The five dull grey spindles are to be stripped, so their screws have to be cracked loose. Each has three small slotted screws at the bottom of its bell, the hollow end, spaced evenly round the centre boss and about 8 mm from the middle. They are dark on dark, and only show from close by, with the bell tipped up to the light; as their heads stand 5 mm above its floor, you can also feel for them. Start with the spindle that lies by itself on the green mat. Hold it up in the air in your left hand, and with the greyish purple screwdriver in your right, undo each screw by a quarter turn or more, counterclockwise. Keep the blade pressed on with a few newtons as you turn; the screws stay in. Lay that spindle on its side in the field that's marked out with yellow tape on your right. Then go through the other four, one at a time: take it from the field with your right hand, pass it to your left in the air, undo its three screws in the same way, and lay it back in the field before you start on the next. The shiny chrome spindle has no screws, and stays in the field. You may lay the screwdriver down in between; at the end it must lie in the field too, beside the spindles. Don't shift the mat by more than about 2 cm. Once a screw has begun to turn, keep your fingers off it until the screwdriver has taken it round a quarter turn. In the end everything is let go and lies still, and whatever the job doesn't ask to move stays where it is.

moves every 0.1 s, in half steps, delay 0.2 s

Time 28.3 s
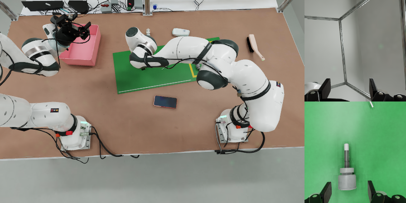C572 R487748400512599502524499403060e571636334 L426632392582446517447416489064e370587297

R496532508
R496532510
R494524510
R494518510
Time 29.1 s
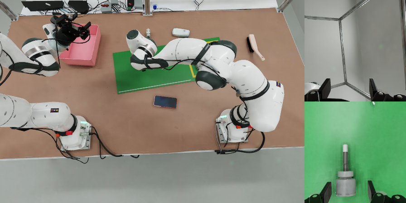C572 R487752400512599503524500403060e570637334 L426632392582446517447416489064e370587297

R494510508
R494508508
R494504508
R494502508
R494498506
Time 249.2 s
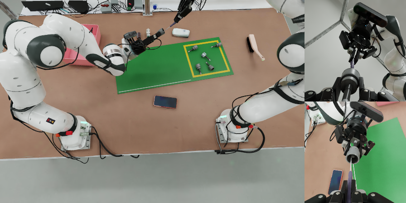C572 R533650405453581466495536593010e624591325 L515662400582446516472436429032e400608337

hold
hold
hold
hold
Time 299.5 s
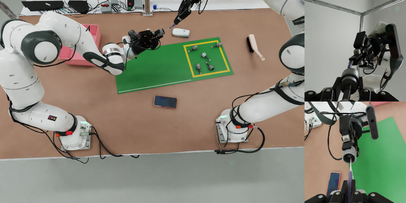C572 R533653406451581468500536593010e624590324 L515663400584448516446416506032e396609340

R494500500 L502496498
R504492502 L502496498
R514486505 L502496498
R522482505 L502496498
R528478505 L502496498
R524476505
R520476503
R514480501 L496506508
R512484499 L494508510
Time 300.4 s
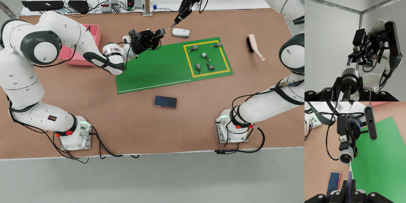C572 R534652407451581469500536593010e625590324 L516662399583447515446416506032e396608339

R508488498498498502491 L494508508
R506490498 L494508508
R504492498 L494508508
R506492500498496502491 L494508508
R506492500 L496508506
R506490500 L498506504
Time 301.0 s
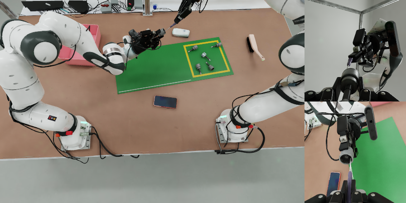C572 R534652407451581468500536593010e624591324 L516662399583447516446416505032e396608339

R506490500 L498506502
R506488500 L500504502
R508488500
R508486500
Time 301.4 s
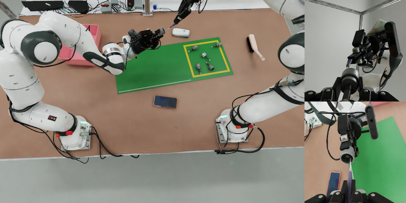C572 R533653407451581468500537593010e624591325 L516662400584447516446416505032e396608339

R508486500
R508486500
R508486500
R508486500
R508486500
R508490500
R504496500
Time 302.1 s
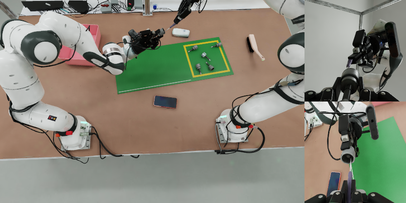C572 R533653407451581467499537593010e624591325 L516662400583447516446416505032e396609340

R502502498
R498506496
R498506496 L502496498
R498506496 L502496498
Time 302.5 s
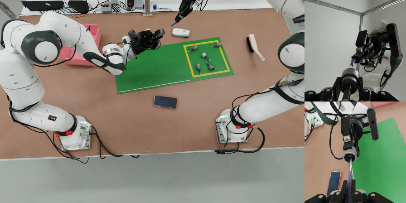C572 R535651408451581467498537593010e624591325 L515663400583447516446416506032e396609340

R498506496 L500496500
R498506496 L500496500
R498504496
R496502498
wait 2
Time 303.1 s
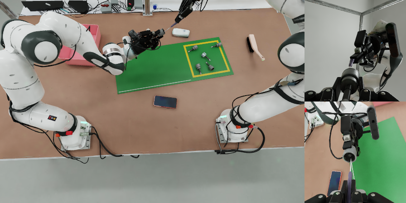C572 R535652407451580467498537593010e624591325 L516663400583447516446416506032e396609340

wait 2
R498500500
R496500500
hold
R496502498
R498502498
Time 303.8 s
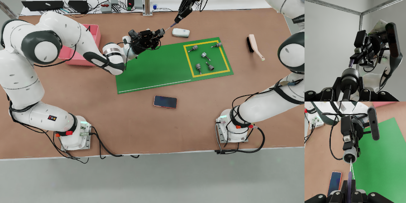C572 R534652407450580467498537593010e624591325 L516663400583447516446416505032e396609340

R498504498
R498504498
R498504498
R498502498
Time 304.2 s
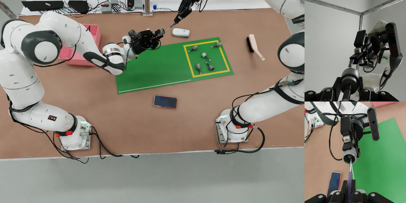C572 R534652407450580467498537593010e624591325 L516663400583447516446416505032e396609340

R498502498
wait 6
R504496498
R508494500
R512488501
R516484501
R514484501
R514484501
R512488501
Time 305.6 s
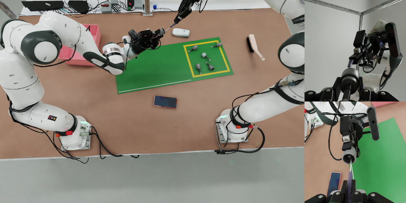C572 R534652407450580467498537593010e624591325 L516662400583447516446416505032e396609340

R510490500498500502491 L500504500
R510492500 L500504500
R508494500 L500504500
R510496500 L500504500
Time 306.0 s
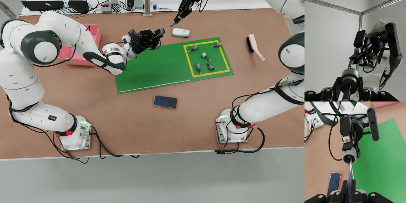C572 R533652407450580467498537593010e624591324 L516662400583447516446416505032e396609340

R510500500
R510500500
R510500502
R508500502
R508498502
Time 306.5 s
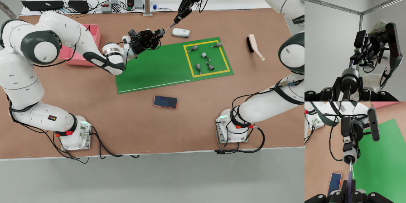C572 R533652407450580467498537593010e624591324 L516662400583447516446416505032e396609340

R508498504
R508498504
R508498504
R506498502
R506498502
R504498500
R502498498
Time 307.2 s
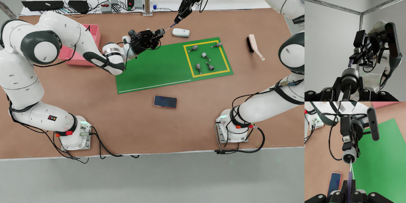C572 R534652407449580467498537593010e625591324 L516663400584447516446416505032e396609340

R502498498
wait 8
R500496500
R498496500
hold
R496500500
R496502500
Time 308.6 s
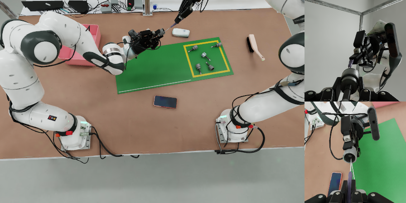C572 R534652407449580467498537593010e625591324 L516663400584447516446416506032e396609340

R494504500
R494504500
R494506500
R492506500
R492508500
R492506500
R492506500
R492506500
R492506500
R494506500
R494506502
R496506502
R496506504
R496504506
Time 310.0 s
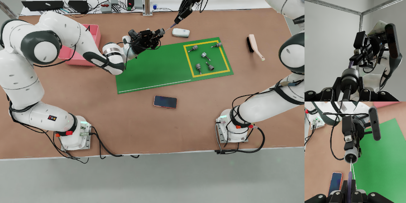C572 R534652406450580466497538593010e625591324 L516662400583447516446416505032e396609340

R496502506
R498502504
hold
hold
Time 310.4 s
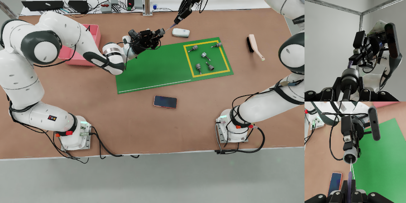C572 R534653406449580467498537593010e624591324 L516663400583447516446416505032e396609340

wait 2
R498498500
R496500500
R494500500
R494502500
R494502500
R494502500
R494502498
R494502498
R494502498
R494502498
R494502498
R496500498
R496500498
R496500498
R496500498
R496500498
R496500498504496502491 L500498498490508500490
R494500498510492502491 L500498498480514497490
R494500496516488505491 L502498500470520495490
R494500496522484505491 L502500500466522495490
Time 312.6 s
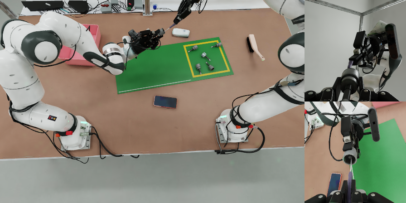C572 R533653407449580467498537593010e624591325 L515663400583447516446417509032e396609340

R496500494526484503491 L502500500466524495490
R498498492528484503491 L506500498466524495490
R501498488528484503491 L508500496464526494490
R502498488528484503491 L510500494464526494490
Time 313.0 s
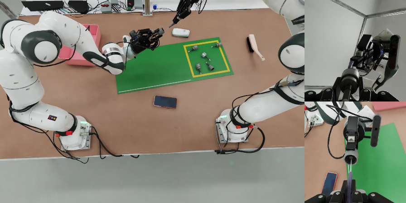C572 R532653408449581470491530595010e624590324 L514663402583447517445422528032e396609340

R503500486526484503491 L510502492464528494490
R502502488526484503491 L512504493466528497490
R504502488526484503491 L512504493466528497490
R504502488528484503491 L514504495466528497490
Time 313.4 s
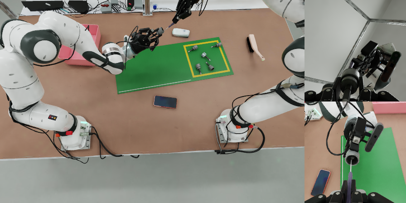C572 R531652407449582475484520597010e625589320 L514663402583447518446432549032e395609341

R506502490528484501491 L514504495466528497490
R506500490528484501491 L516504495466528497490
R506500490528484501491 L516504495466528497490
R508500490528484503491 L518504495466530497490
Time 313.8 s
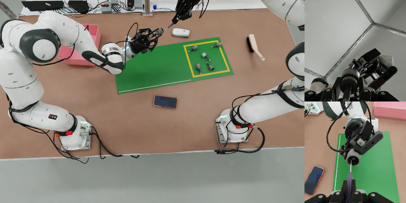C572 R531652407449584481476508597010e626588317 L514663402583447518451447569032e394610342

R508500492528484503491 L518504495466530497490
R508500492528486501491 L518504495466530497490
R508500492528486501491 L518504495466528497490
R508500492528484501491 L518504495468528497490
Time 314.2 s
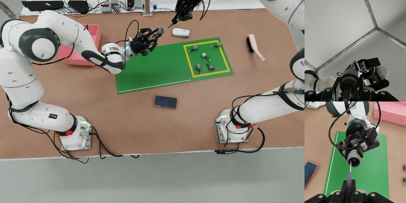C572 R531652406448584486471498596010e627587313 L514663403583447517458461582032e393610342

R508500490528484501491 L518502493468528497490
R508500492528484501491 L518502493466530497490
R508500492528484501491 L518502493466530495490
R508500492528484501491 L518502493466530495490
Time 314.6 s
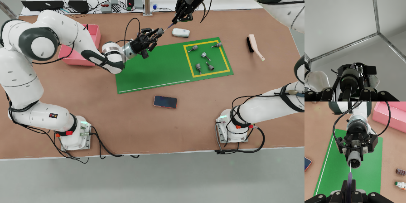C572 R531652406447585491465488593010e628587310 L514664403583448517467479592032e392611344

R508502492522488501491 L516502491478522497490
R508502494516492501491 L516500491488514499490
R508502494512496501491 L516500491496510502490
R508500496508496498491 L514498491500508502490
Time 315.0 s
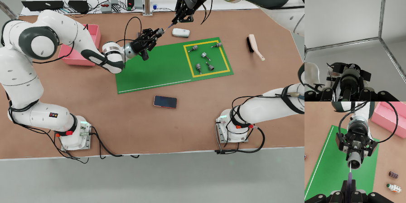C572 R531652406447584496459479589010e629586307 L514664403583447517477495597032e391612345

R506500496508498498491 L514498491502506502490
R506500496508496498491 L514496491502506502490
R506500496508496498491 L514496491502506502490
R506500496506496498491 L514496491502506502490
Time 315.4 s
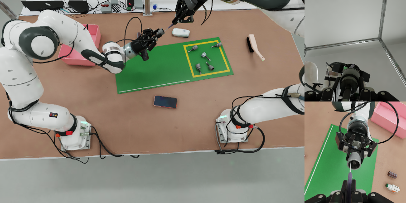C572 R531652405446584497459477588010e630586306 L515665403583447517478497598032e391612345

R508498496506498498491 L514496491502506502490
R510498496506498498491 L514498491502506502490
R518492499506498498491 L514496491502506502490
R526488499506498498491 L514498491502506502490
R532484501506498498491 L514498491502506502490
R538482502506498498491 L512500491502506502490
R542482504506496498491 L512502491502506504490
R542480504506496498491 L508504490
R542482506506498498491 L502506494
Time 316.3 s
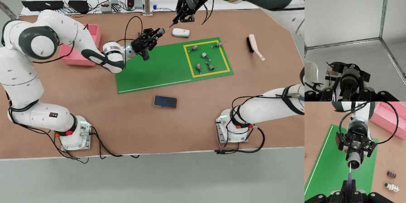C572 R532651405446584497459477588010e630586305 L516664403584447516479496598032e391612345

R542484506506498498491 L494504502
R540486506 L490504506
R540488506 L490506508
R536486506504496498491 L490502504
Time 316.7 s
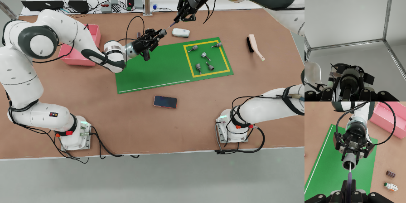C572 R533650406446584498459476588010e631586304 L517664401585448513482495598032e391613346

R530484503504496498491 L492498500
R532482497494508498491 L492492492514490501490
R536478492484518499491 L493490488526482503490
R537478488474528501491 L493488486538474506490
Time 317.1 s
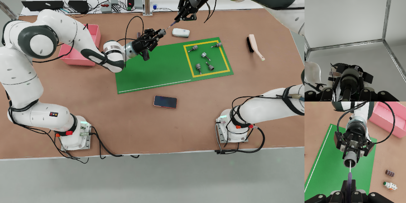C572 R534649406446584498460476588010e631586304 L517664402585448514481495598032e390613346

R535476485470534503491 L491486484544472506490
R535480487468536503491 L491486484552468508490
R533484487468536503491 L491486484556464508490
R529490487468536503491 L491488486560462509490
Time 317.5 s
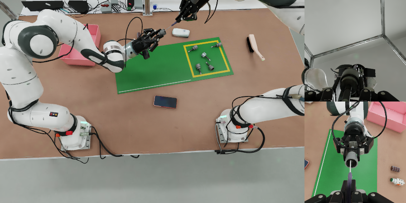C572 R535649405445583496473487595010e631586304 L517664402584448513472478593032e390613346

R525496487466536503491 L491488486560460511490
R527498487466538503491 L491488488544470508490
R529500487466538503491 L490486490526480505490
R531502487466538503491 L490484490514488503490
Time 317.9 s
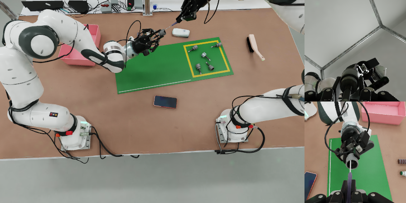C572 R535648404442581493491503600010e631586304 L517664401584448513459452578032e391613346

R531500485466536503491 L490484492508492502490
R531498487476526501491 L490484492506492500490
R530496489486514499491 L492482490506494500490
R530496489494508498491 L492482490504494500490
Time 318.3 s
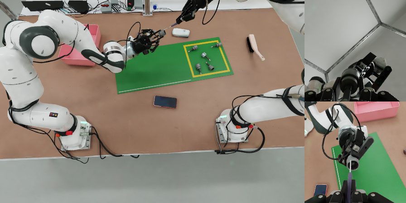C572 R535649403439578490510520598010e631586304 L517665401584448513456447572032e391613345

R530494489 L494486492
R528494491 L496490494
R528494491 L496496498
R526494491 L498504502
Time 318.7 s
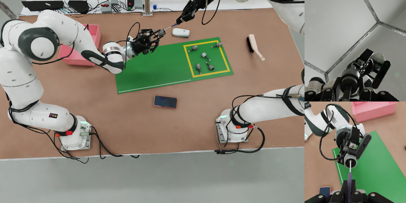C572 R536649403439578490514524596010e632586304 L516662399584448514454445570032e392610343

R520494491 L500506506
R510496492 L502506506
R504500496 L504504504
L504504504
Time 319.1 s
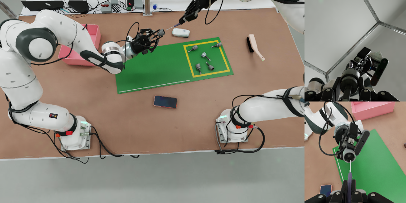C572 R539648402439578490515524596010e632586302 L515662399584448514455445570032e392609341

R496504504 L504504504
R496504504 L504504504
R496502506 L504504504
R496502506 L504502504
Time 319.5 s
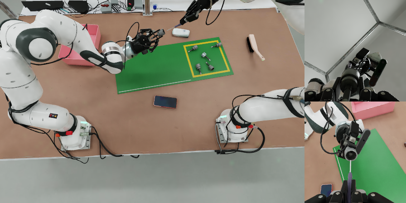C572 R539648401439578490515524596010e633586301 L515662399584448514455445570032e392609341

R496502506 L504500504
R496502506 L504498504
R496502506 L504496504
R496502506 L502496504
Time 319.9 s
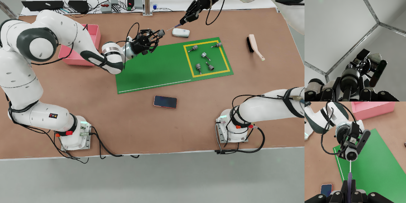C572 R539648401439578490515524596010e633586301 L515663399584448514454445570032e392610342

R498502506
R498500506
R498498506
R498496506
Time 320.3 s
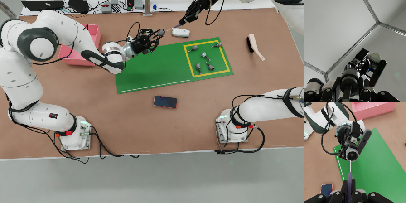C572 R539649401439579490515524596010e633586301 L516663400584448514454445570032e392610342

R498496506
R498498504
hold
hold
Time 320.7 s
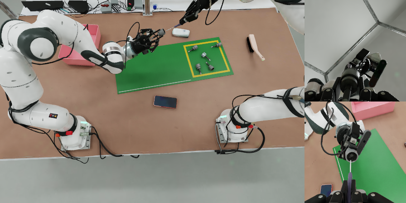C572 R539648402439578490515524596010e633586301 L516663400584448514454445570032e392610342

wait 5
R500500504
R496500510498498500491
R492498510
R488496507
R486500501
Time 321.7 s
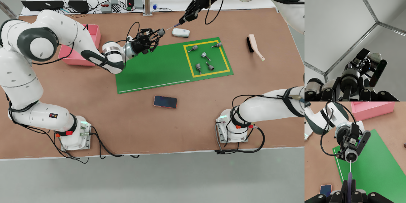C572 R538648403439578490515524596010e632586302 L516662400584448515454446570032e392610343

R486502497496498498491
R488506496
R488506498
R492506500
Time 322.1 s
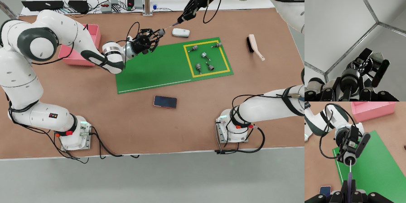C572 R536648404439578489514524596010e631586304 L516662400584448514454445570032e392610343

R494506504
R496506508
R496506508
R496506508
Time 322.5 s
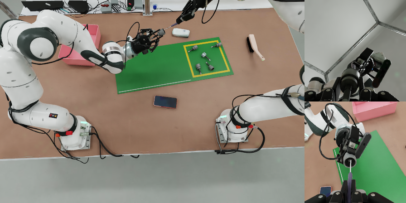C572 R535649404439578488513525596010e631586306 L516662400584448514454445570032e392610343

R496506506
R498504504
R498504500
R498504500
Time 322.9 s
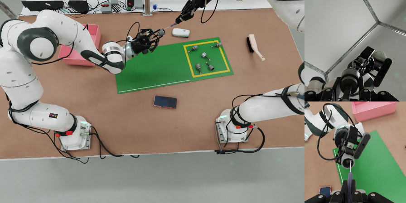C572 R535650405439578488513525596010e630586307 L516662400584448514454445570032e392610343

R498504498
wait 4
R498504498
R498506496
R496506496
R496508496
R498508496
R500508496
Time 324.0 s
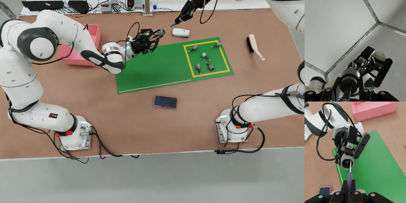C572 R534651405439578488513525596010e630586307 L515663400584448514454445570032e392610343

R500506496
R500506496
R500506494
R500506494
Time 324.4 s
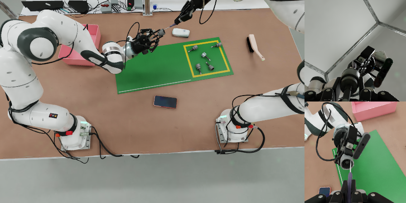C572 R533651405439578488513525596010e630586308 L515663400584448514454445570032e392610343

R500506494
R502504496
R502504496
R504502496
R504502496
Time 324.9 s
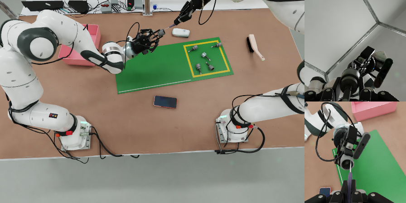C572 R533652405439579488514525596010e630586308 L515663400584448514454445570032e392610343

R504502496
R504502498
R504500498
R504500498
R504500498
R504500498
R504500498
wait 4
R508498500
R512494502
R516488503
R520484503
R518484501
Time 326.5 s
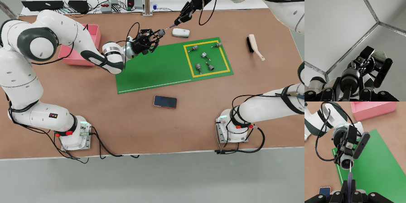C572 R533652404439579488514525596010e630586307 L516663400584448514454445570032e392610343

R508482496
R500484496 L502504498
R496488494 L502504498
R494490494 L502504498
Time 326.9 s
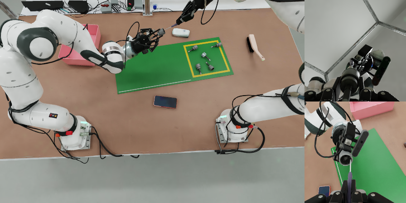C572 R536651405440579489515525596010e631586306 L515662400584448514454445570032e392610342

R492490494 L502504496
R490490496498498500491 L502504496
R490490498 L502504498
R490492498 L502504498
R488492498 L502504498
R488492498 L502504498
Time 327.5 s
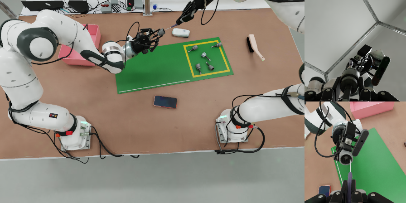C572 R536652405440579489515525596010e631586306 L515662400584448514454445570032e392610342

R488492498 L502504498
R488492498 L502504498
R488492499 L502504498
R490492500
R492492502
R494492504
R496492506
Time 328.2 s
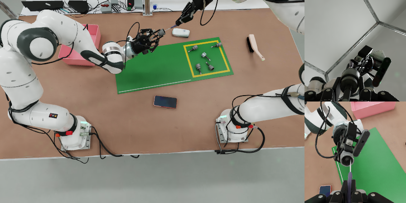C572 R535652404440579488515525596010e631586306 L516662400584448514454445570032e392610342

R498494506
R498498506
R500502506
R500504506
